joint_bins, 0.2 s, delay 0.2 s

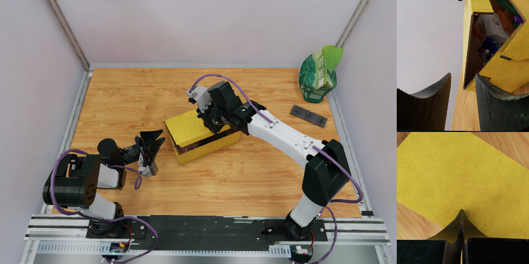R joints 41 96 81 -31 -8 -12, 325 1 164, 41 55 -72, 82 -57 4, 0. L joints -1 88 9 78 65 69, 292 160 136, 41 -91 0, -34 -15 -93, 31. Camera -162 10 956, 50 2 -87, 1 -100 -1

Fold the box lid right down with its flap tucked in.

128 128 123 133 128 128 0 128 128 128 128 128 128 93
